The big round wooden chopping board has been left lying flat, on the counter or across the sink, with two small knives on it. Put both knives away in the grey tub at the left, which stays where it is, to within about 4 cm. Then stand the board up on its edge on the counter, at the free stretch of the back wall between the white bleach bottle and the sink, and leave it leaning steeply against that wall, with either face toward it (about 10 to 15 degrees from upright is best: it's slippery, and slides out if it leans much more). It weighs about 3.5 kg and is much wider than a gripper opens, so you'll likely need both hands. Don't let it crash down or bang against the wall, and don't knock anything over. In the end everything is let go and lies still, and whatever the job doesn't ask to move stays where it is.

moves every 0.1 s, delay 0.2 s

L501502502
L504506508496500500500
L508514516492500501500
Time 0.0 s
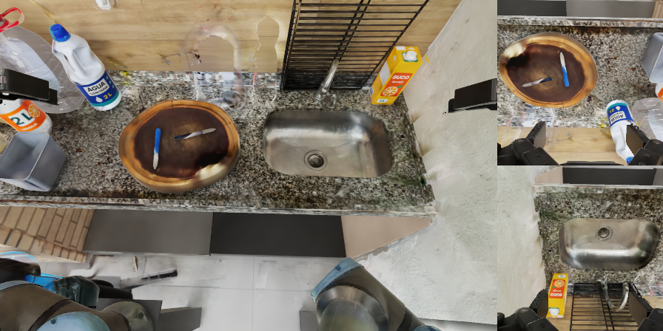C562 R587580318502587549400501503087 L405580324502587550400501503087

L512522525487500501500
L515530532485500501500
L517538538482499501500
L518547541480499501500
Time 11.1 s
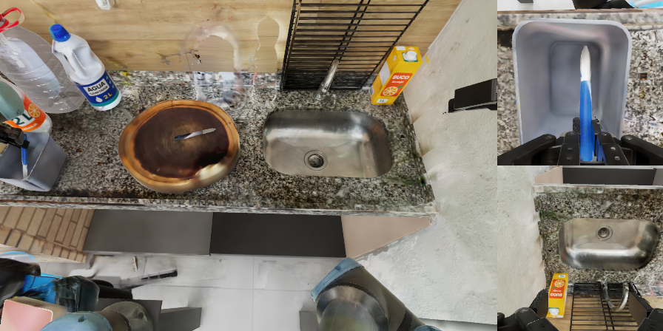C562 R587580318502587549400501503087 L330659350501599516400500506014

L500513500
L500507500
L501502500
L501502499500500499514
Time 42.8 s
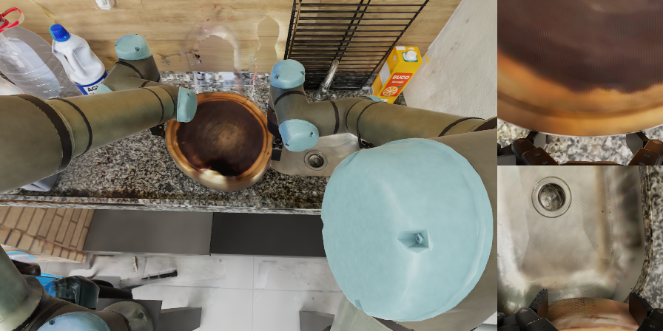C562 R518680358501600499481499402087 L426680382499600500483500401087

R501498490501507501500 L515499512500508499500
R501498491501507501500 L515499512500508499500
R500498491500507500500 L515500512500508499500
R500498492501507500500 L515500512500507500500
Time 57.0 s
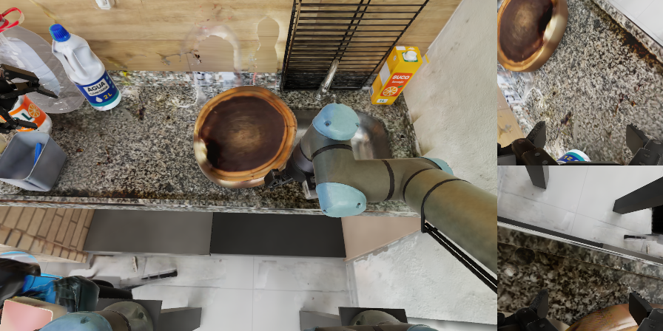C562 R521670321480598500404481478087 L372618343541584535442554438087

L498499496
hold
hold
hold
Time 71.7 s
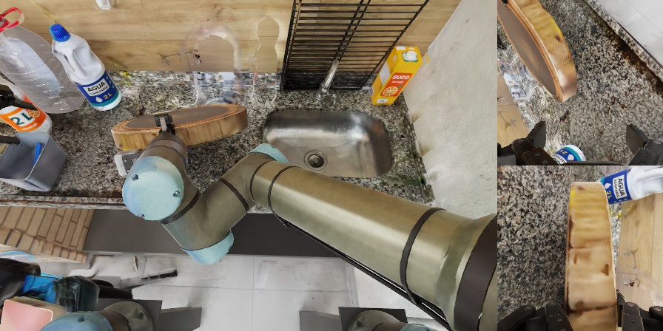C562 R448628340481566573489425565050 L370617339541583538444556439087

R497499515499503499490
R496498515498504499490
R496498516498504499490
R496498516498504499490
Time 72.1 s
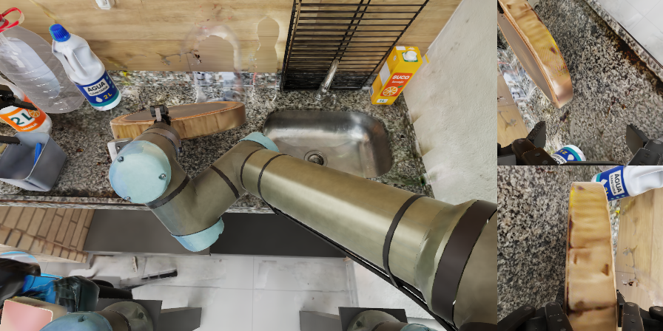C562 R446627345483568572491427567050 L370617339541583538444556439087

R497499514499504499490
R496498514499504499490
R496498514499504499490
R495498516498504499490
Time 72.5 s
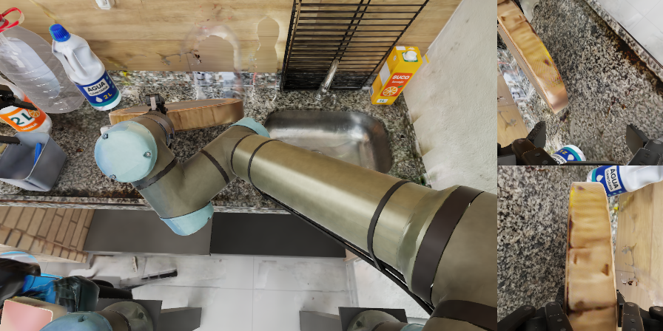C562 R444626349486569571494428569050 L370617339541583538444556439087

R496498516498505499490
R496498514498505499490
R498496514497504499490
R499495514496503500490
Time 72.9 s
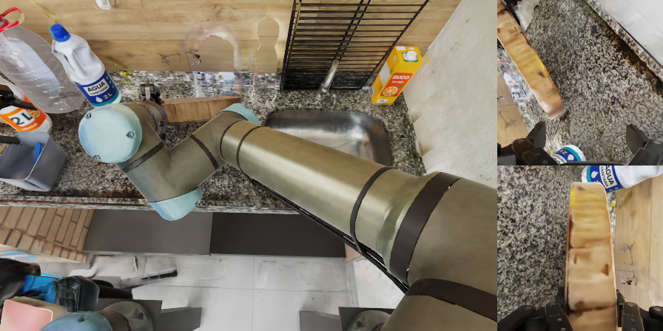C562 R441625354490571569497430572050 L370617339541583538444556439087

R499494515495503500490
R499494514495503499490
R499495513496503499490
R501495513496502499490
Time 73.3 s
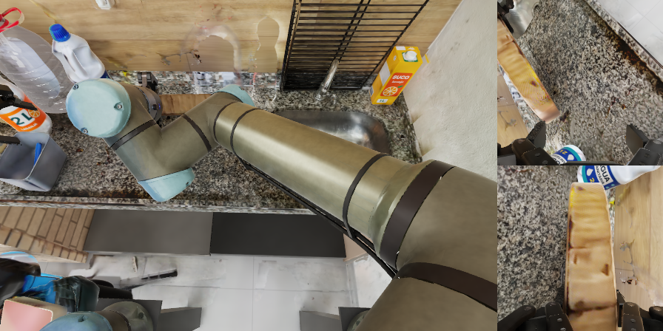C562 R439622359491575565499435576050 L370617339541583538444556439087

R501495514495502499490
R501493515494502499490
R501493515494502499490
R501495513495502500490
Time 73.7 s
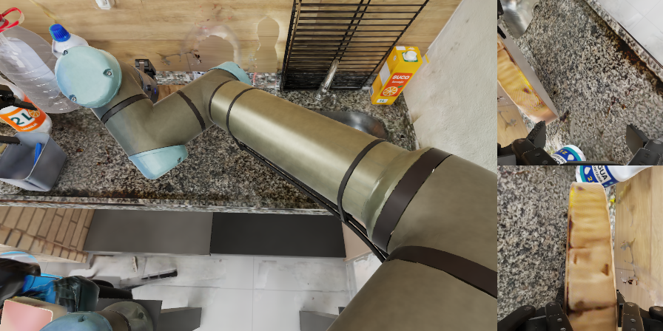C562 R439619363493580560500440580050 L370617339541583538444556439087

R501495513495501499490
R501495514495502500490
R501494515494501499490
R501494515495502500490
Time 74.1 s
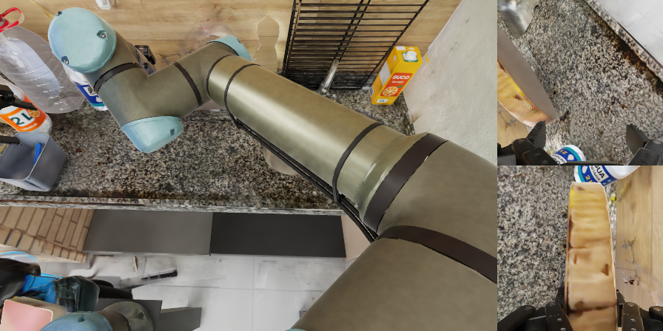C562 R438616368493584554501445584050 L370617339541583538444556439087

R500495514495501499490
R501495514495501499490
R502495515495501499490
R503495516495501500490
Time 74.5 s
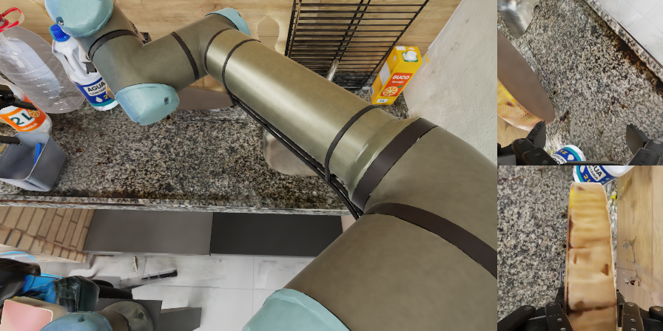C562 R438614373494587548502452587050 L370617339541583538444556439087

R502495516495501500490
R502495516494500500490
R502496516494500499490
R503496516495500499490
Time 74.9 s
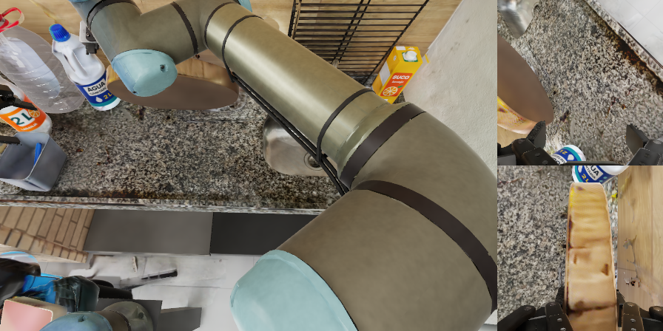C562 R438612378493591542503458591050 L370617339541583538444556439087

R502496516495500499490
R503496517495500499490
R503496516494501499490
R503497516495501500490
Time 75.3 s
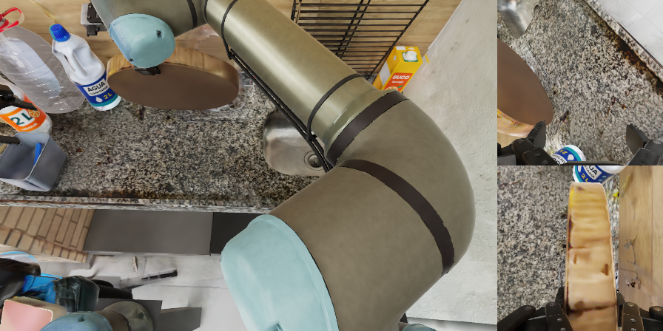C562 R438610383493594535502465594050 L370617339541583538444556439087

R502497516495501500490
R502497517495500500490
R502497517494500499490
R503497517495500499490
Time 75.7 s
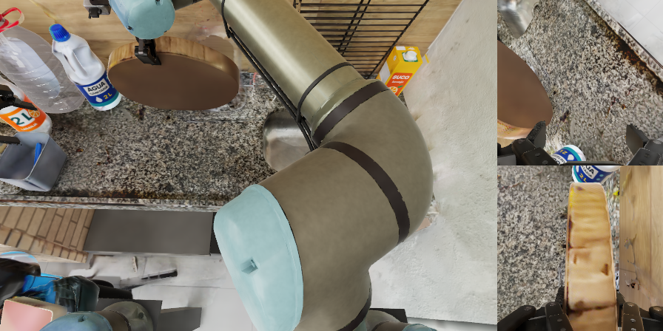C562 R438609388493596528503472596050 L370617339541583538444556439087

R500500500500500500490
R500500500
R501498496500500499460
R504499493502501499460
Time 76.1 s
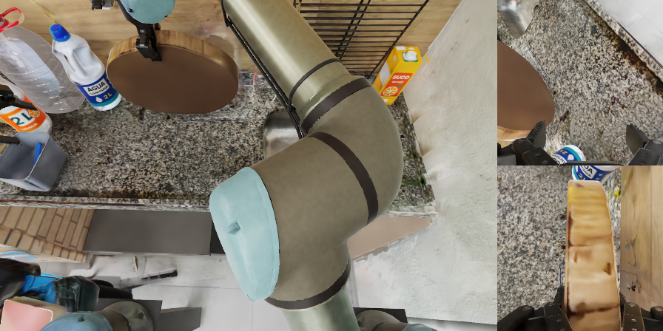C562 R437609391492597524503476597051 L370617339541583538444556439087

R503499496502501499460
R503498498
R502498501
R502498502
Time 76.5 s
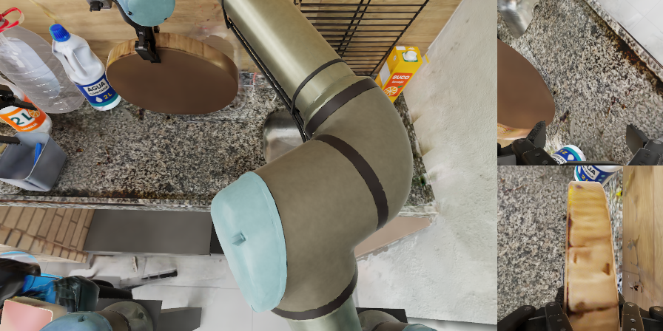C562 R438609389492597524503476597050 L370617339541583538444556439087

R501498502
R501498502
R501500496503500499490
R501501490505500499490
R501501487506500499490
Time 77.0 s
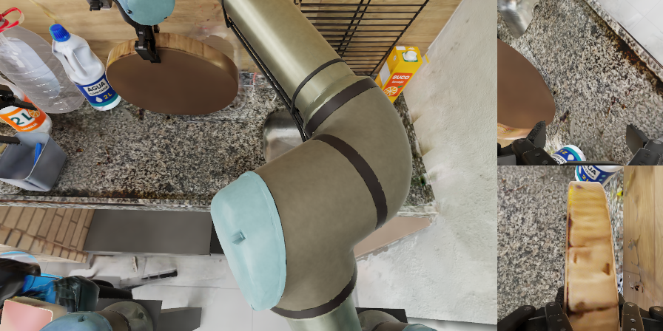C562 R438609389492597525503475597050 L370617339541583538444556439087

R500500500500500500490
R500500500
R498499512
R500500508
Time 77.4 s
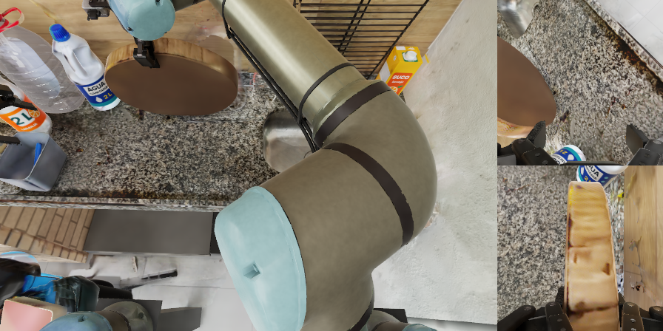C562 R437609387491596525503475597050 L370617339541583538444556439087

R501499511
R502499515
R503498516
R505497523
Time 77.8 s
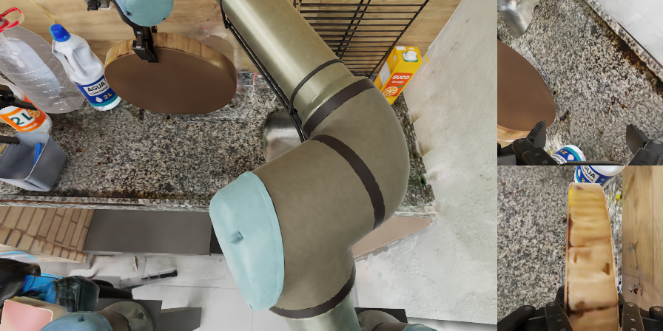C562 R436609389490596525503475597050 L370617339541583538444556439087

R505496525
R505493528
R506490523502501499460
R511490527502501498460
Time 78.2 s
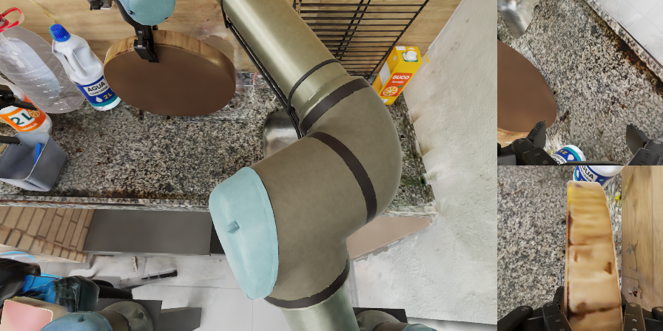C562 R435610391489596524503476597054 L370617339541583538444556439087

R511487542504501497460
R512487540504501497460
R508484519503501498460
R512491519503501497460
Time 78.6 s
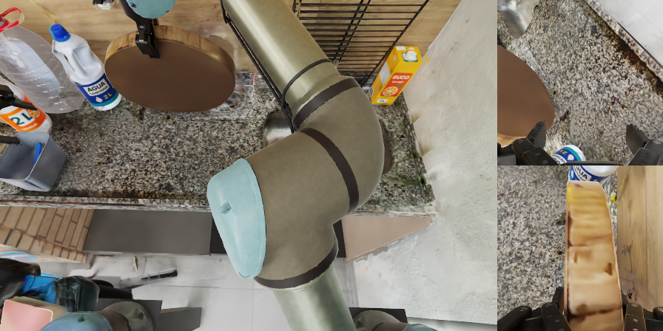C562 R435609396488596524503476597052 L370617339541583538444556439087

R513487531504502496460
R515485534504502495460
R514487531505502495460
R514489514502501495460
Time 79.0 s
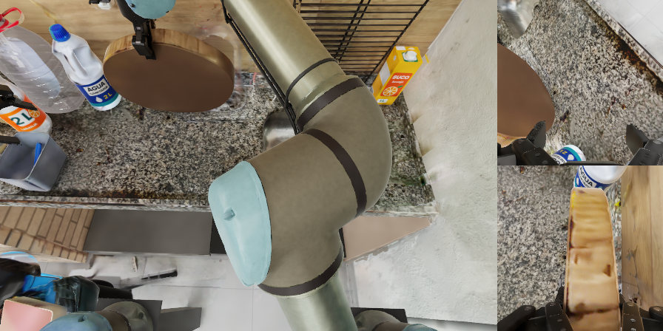C562 R434610397487596524503476597055 L370617339541583538444556439087

R518490513502502494460
R521488521504502493460
R518487521505502494460
R519482520505502493460
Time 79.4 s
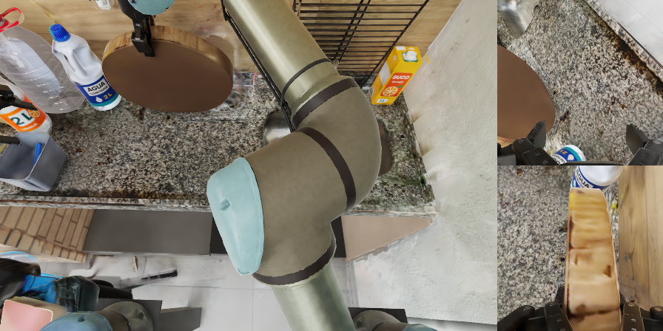C562 R433611395485596522503479598055 L370617339541583538444556439087

R521491519503502493460
R527487526505503490460
R523489523505503492460
R517489511503502494460
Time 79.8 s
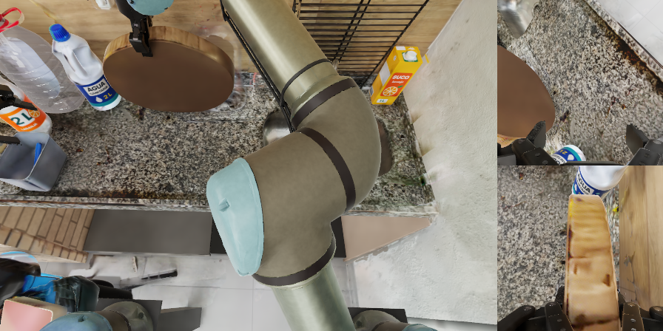C562 R434610398486596524503477597053 L370617339541583538444556439087

R518492512503502494460
R517492517504502494460
R520484521505503493460
R527483522505504490460
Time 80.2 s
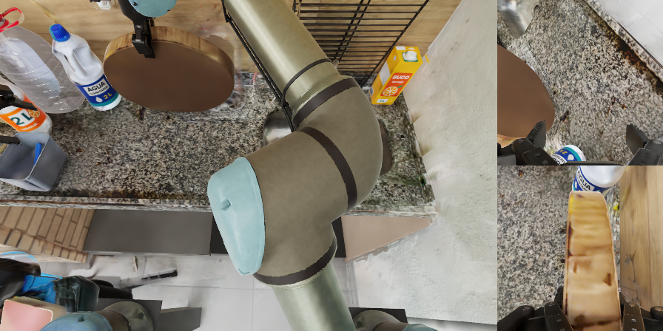C562 R431611395482596521502479598053 L370617339541583538444556439087

R532485526506505489460
R527488525506504491460
R513490508503502496460
R515492512504502496460
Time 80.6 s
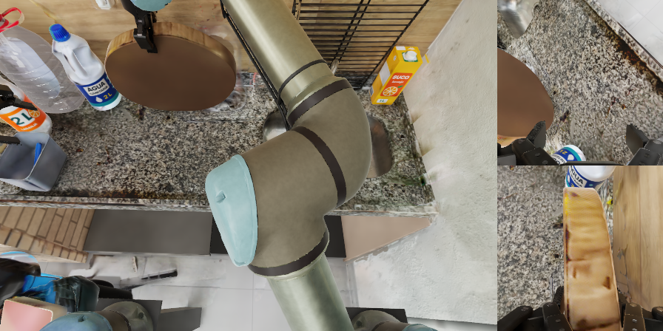C562 R434609397488597522502478597052 L370617339541583538444556439087

R518487517505503494460
R523484520505503492460
R519486518505503494460
R503497502501500500460
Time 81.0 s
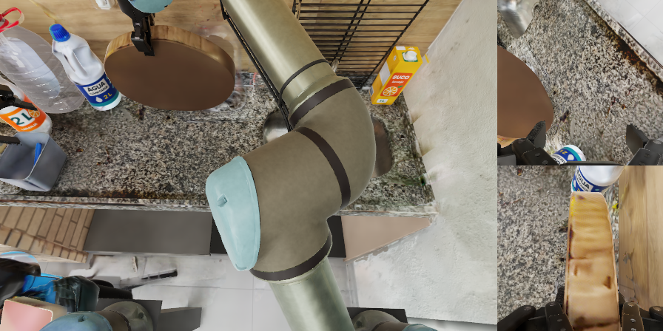C562 R437607400491596525503475597053 L370617339541583538444556439087

R500496501501500500460
R502495501501500499460
R501496501501500499460
R503496501
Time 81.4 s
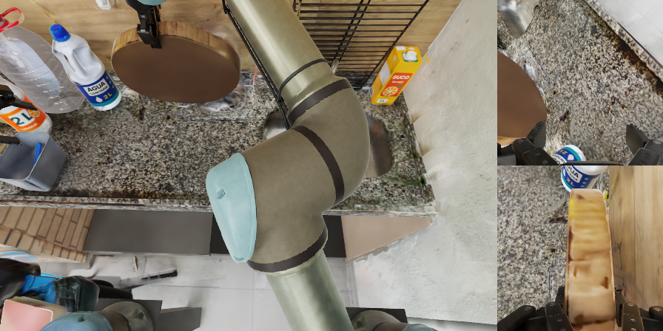C562 R437607400489596525503475597050 L370617339541583538444556439087

R502497502
R503496503
R506494504502501497490
R505495505502501497490
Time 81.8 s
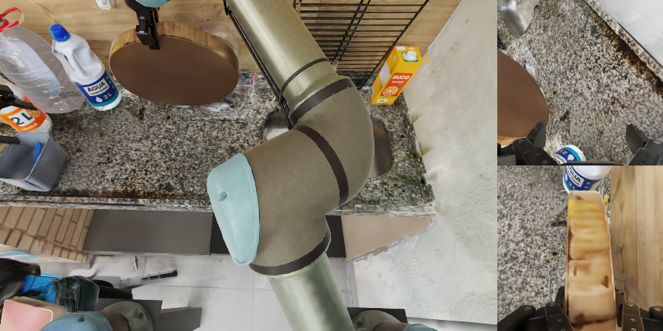C562 R436608399489596524503476597050 L370617339541583538444556439087

R501497502
R504496503
R501497502
R501497502
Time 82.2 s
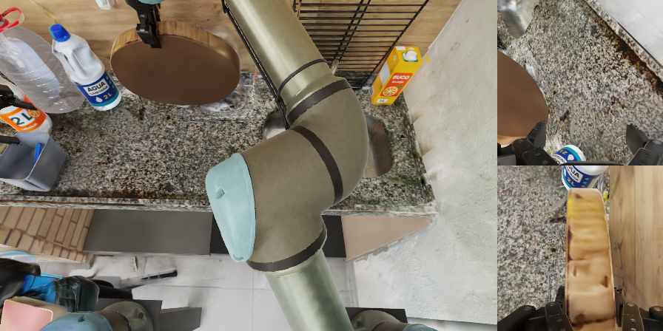C562 R437607400491597524503476597050 L370617339541583538444556439087

R501497502
R501497502502500500515
R501497501502500500515
R501497501501500500515
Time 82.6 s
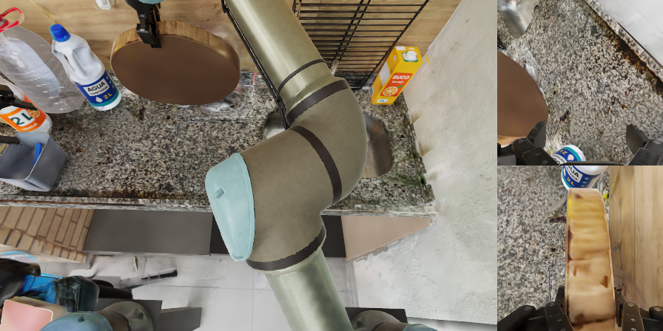C562 R437607400491596525503476597050 L370617339541583538444556439087

R502500500500501499511
R502505500
R502506501
hold
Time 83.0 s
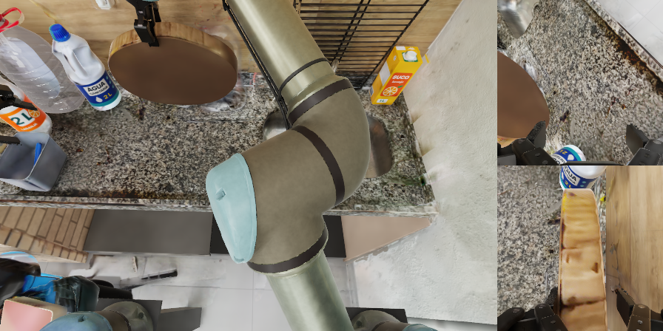C562 R437606400491596526504474597065 L370617339541583538444556439087

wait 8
R502501506502499501500
R503502511503499502500
R504503515504499502500
R503499510503500501500
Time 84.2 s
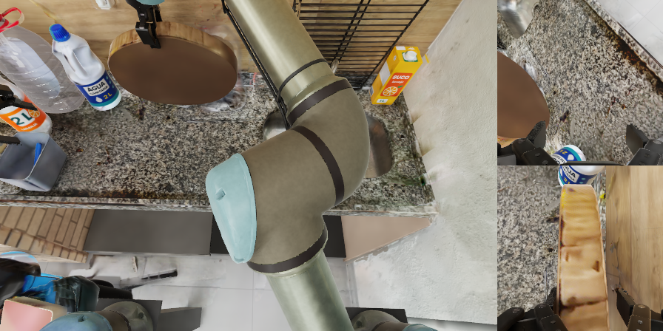C562 R438608402490596527503473596066 L370617339541583538444556439087

R502498510504501501500
R502498510506501502500
R502498512507501502500
R502497509506501502500
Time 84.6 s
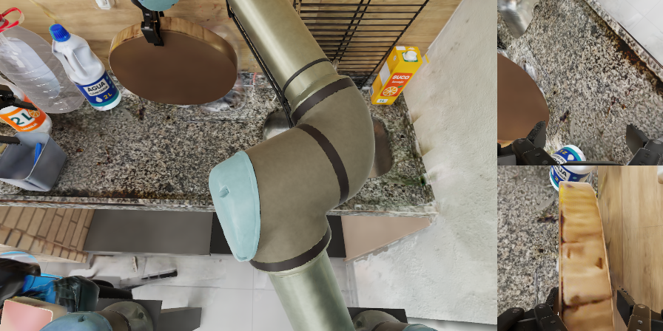C562 R438608407488594532504468595066 L370617339541583538444556439087

R501496509505501502500
R501496507504501502500
R502495507504501501500
R502495506503501501500
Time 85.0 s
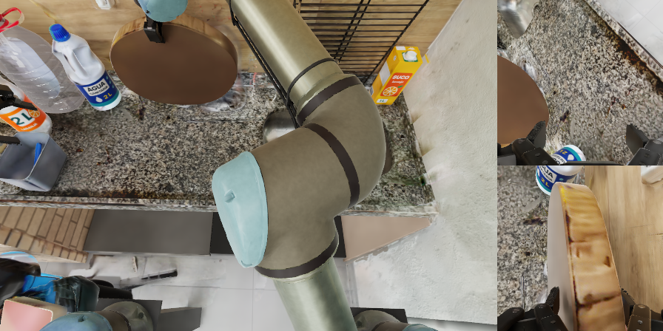C562 R438608410486591539506462592066 L370617339541583538444556439087

R502496506503501501500
R501496505
R501497503502500500500
R501497503502500500500
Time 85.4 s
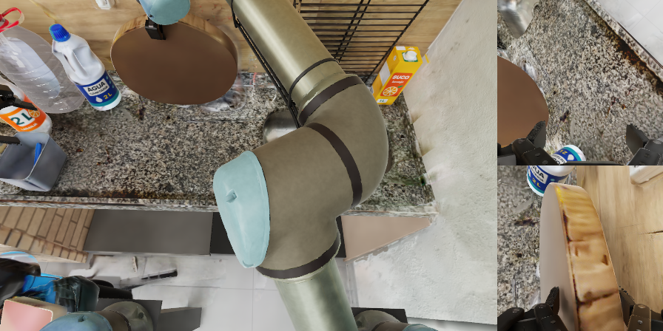C562 R439607412486590542507459591066 L370617339541583538444556439087

R501499504
R500498503501501501500
R501497503
R501500503
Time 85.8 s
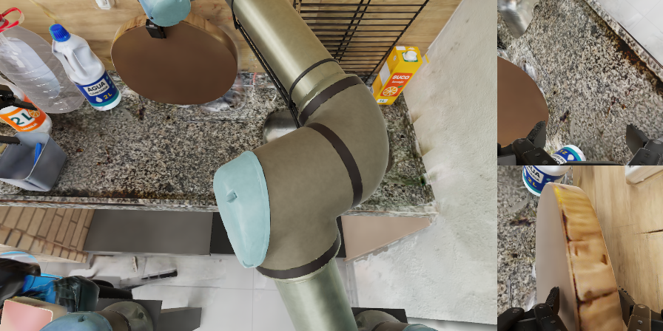C562 R439606413486589544508457590066 L370617339541583538444556439087

R501500503
R500500503501500500500
R500500503
R501500503
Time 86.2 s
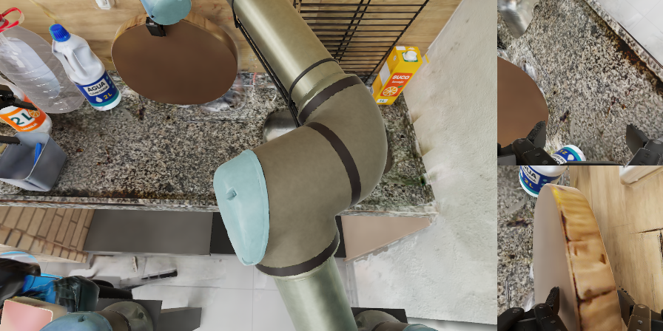C562 R439606415486589544509457590066 L370617339541583538444556439087

R501499502501500501500
R501499502
R500499502
R500498502
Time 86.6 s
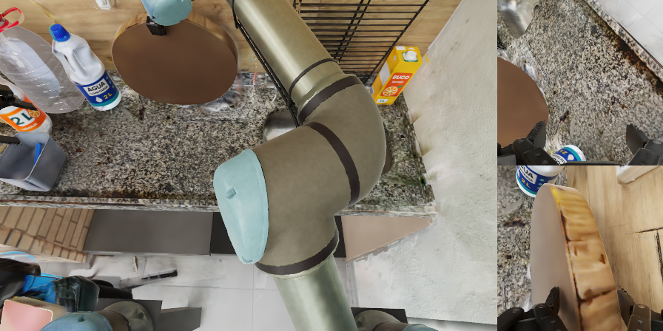C562 R439606416485588546509455589066 L370617339541583538444556439087

R500499503501501500500
hold
hold
hold
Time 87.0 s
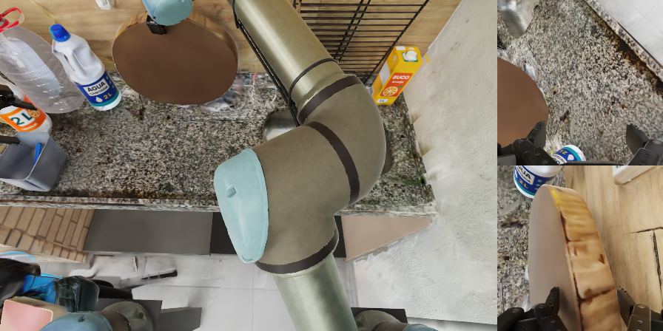C562 R439606417486587546510455589066 L370617339541583538444556439087

hold
R498494500503500500500
R496489500505500500500
R495483500507501500500
R495481500508501500500
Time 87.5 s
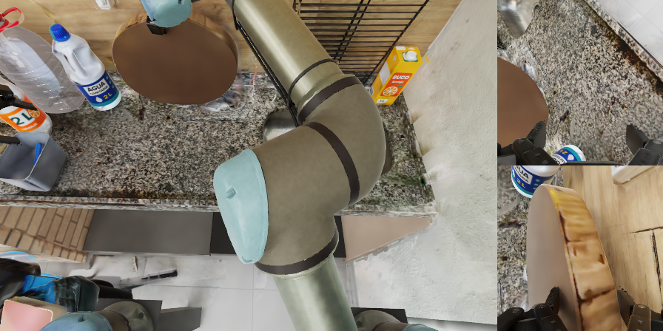C562 R438605417486586549510452587066 L370617339541583538444556439087

R497487500505501500500
R498493495505501500500
R499496492505501500500
R500497490507501499500
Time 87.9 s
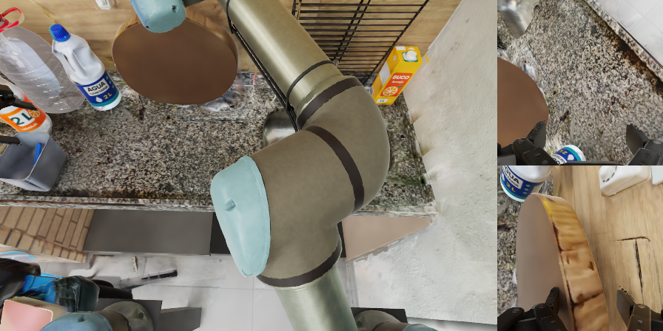C562 R437601416486583555511446584066 L370617339541583538444556439087

R500495491507501500500
R500497494505501500500
R500497494
R500498495
